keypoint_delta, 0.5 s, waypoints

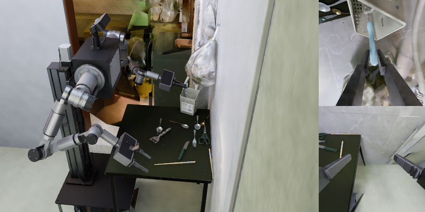R -59 1140 1160, 77 62 -11, -11 -4 -99, 92. L 175 1115 1863, 95 28 -14, 19 -13 97, 15. Camera 1322, 0 56 83, 100 0 0

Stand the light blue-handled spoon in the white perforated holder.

R499502501500501500500501500 L538526494479551486481549516
